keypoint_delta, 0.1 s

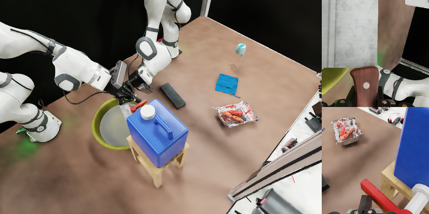R -104 659 487, 71 70 -7, -9 0 -100, 1. L -235 753 587, -79 46 -41, -26 -85 -47, 28. Camera 1004, 0 82 57, 100 0 0

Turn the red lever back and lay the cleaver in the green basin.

R477474493500499495501499504 L498503502508525511493477485
